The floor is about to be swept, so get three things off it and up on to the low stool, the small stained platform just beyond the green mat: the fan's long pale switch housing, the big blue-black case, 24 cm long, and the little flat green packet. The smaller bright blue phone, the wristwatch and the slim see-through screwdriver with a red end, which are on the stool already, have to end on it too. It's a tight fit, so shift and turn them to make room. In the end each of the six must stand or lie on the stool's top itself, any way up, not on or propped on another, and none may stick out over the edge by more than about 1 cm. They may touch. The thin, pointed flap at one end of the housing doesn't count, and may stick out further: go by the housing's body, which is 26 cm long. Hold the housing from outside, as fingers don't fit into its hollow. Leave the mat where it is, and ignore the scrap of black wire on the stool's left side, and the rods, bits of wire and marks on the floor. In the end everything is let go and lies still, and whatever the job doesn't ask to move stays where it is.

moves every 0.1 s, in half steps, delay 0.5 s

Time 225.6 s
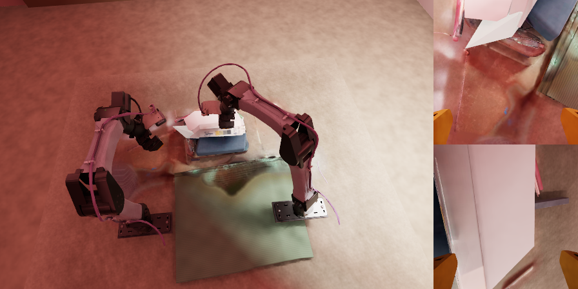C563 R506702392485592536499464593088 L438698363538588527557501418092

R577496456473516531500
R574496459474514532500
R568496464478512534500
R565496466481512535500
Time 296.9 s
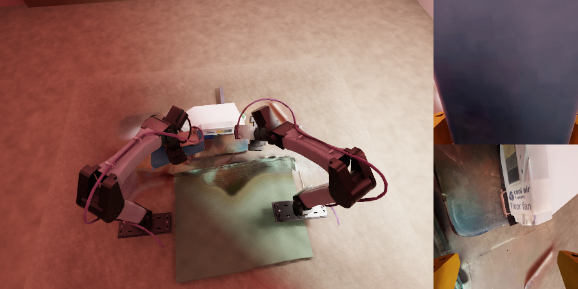C563 R529716371472581552503447585084 L454709351502597524537521410081

R457488545544500505500 L470512480493504500490
R461484545536504508500 L475512481493506500490
R469484541528506507500 L487514482493506498490
R472484539523506507500 L494518485493506498490
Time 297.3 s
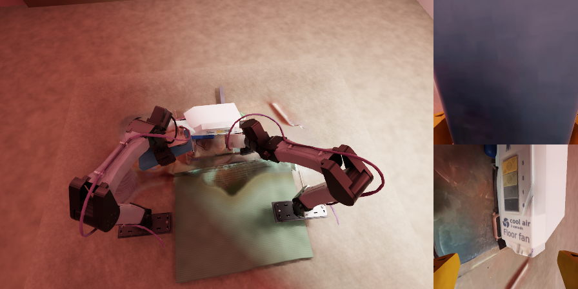C563 R519720373468567567493428569084 L444707350499597524541522412081

R477476533519506508500 L499518486493506498490
R477468535519504508500 L503518488493506498490
R477466535517504510500 L503516488493506498490
R478470534517504510500 L502516489493506498490
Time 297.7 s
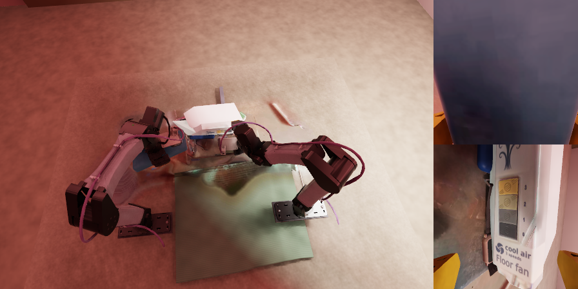C563 R514724378467559573491421560084 L440706349498597524542523412081

R481476532516506508500 L503514490493504498490
R483476530513504508500 L502508496
R485472529513504508500 L500504497
R486472531514504509500 L499504498
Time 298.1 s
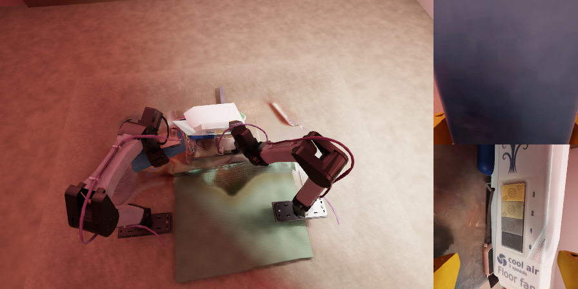C563 R512725380467558574491420559084 L440707348498597524541523412081

R487476532513504508500
R487478530513504508500
R489474526513504508500
R490470523513504508500
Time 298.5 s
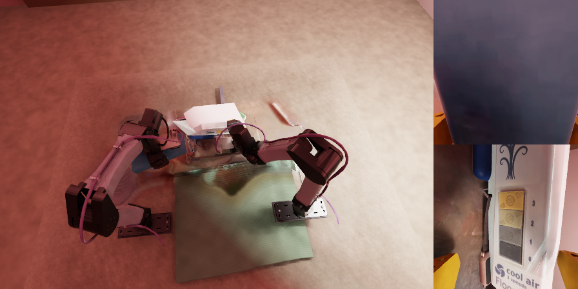C563 R510727381467558575491419558084 L440708347499598522540520411081

R490468523513504508500
R491470522513504508500
R491472522513504508500
R493476518510504507500
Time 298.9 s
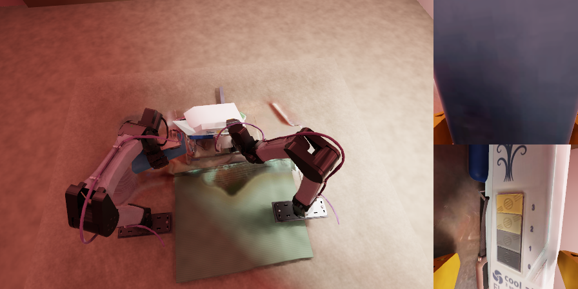C563 R510727383467558575491419558084 L440708347499598522540520411081

R498482514508504504500
R502488509506504501500
R504494505
hold
